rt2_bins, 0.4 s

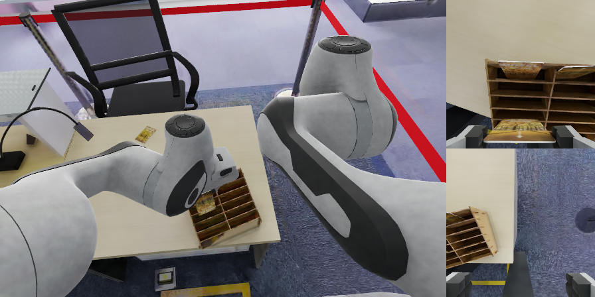R 336 -253 309, 1 -2 -100, 0 -100 2, 78. L 319 -7 191, 1 0 -100, 33 -94 0, 53. Camera 34 -61 777, 59 -2 -81, -9 -100 -4

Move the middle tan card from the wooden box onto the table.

0 128 128 128 128 128 128 0 140 167 150 120 136 171 94
